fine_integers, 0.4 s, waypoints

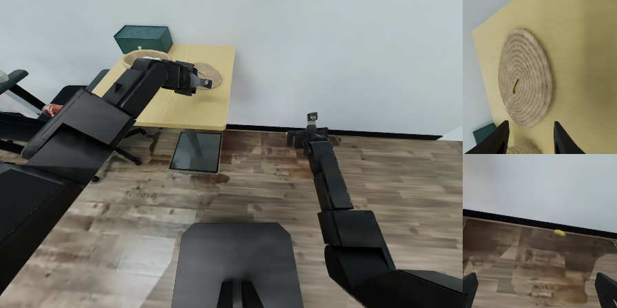R 617 -279 -70, 86 -10 -50, -1 -99 17, 99. L 764 168 67, 76 -23 -62, -59 19 -79, 37. Base. Camera 219 25 428, 50 0 -86, 0 -100 0
61679,-27887,-7025,25985,1051,14744,9942,76389,16843,6730,-14373,19577,-9457,3692,0,0,0

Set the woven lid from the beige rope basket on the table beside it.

done
